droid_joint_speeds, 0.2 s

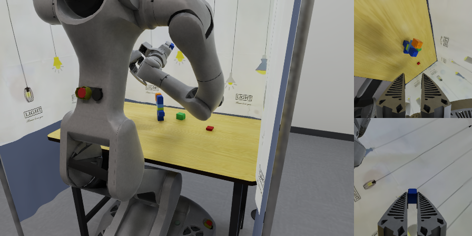R joints -46 -13 -67 -118 -34 -62 -23, 613 104 390, 97 19 17, -4 -56 83, 31. L joints -49 51 156 -77 133 53 45, 495 151 238, -2 -72 -69, 78 -44 44, 58. Camera -604 -440 529, 86 35 -38, 37 -93 0

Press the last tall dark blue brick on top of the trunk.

[-0.46, 0.07, 0.53, -0.25, 0.31, -0.01, 0.43, 1.00, 0.00, 0.00, 0.00, 0.00, 0.00, 0.00, 0.00, 0.50]
